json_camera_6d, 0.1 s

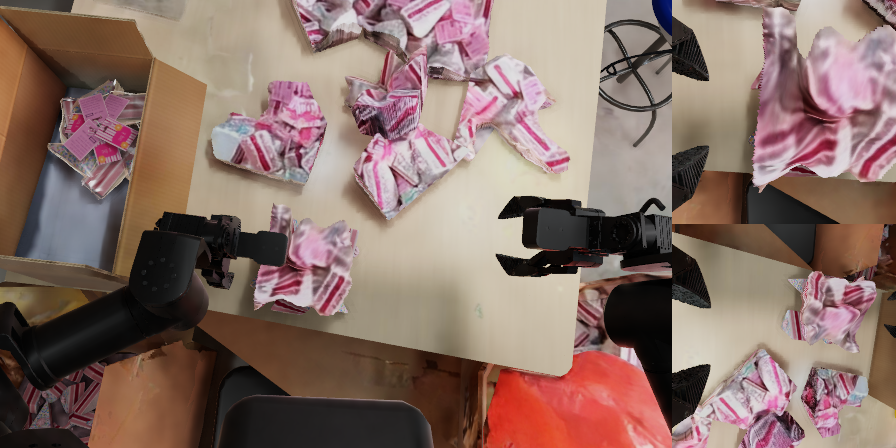R 250 19 950, -45 2 89, 8 -99 6, 54. L -184 57 1120, 7 17 98, -14 98 -16, 61. Camera 1273, 0 -22 -98
{"right": {"position": [0.250, 0.019, 0.950], "rotation": [-0.887, -0.101, -0.451, 0.082, -0.995, 0.061], "gripper": 0.054}, "left": {"position": [-0.184, 0.057, 1.120], "rotation": [0.988, 0.122, -0.090, -0.135, 0.978, -0.157], "gripper": 0.061}}

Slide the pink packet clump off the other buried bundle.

{"right": {"position": [0.250, 0.019, 0.950], "rotation": [-0.887, -0.100, -0.450, 0.082, -0.995, 0.061], "gripper": 0.054}, "left": {"position": [-0.172, 0.068, 1.155], "rotation": [0.985, 0.151, -0.080, -0.162, 0.974, -0.156], "gripper": 0.061}}
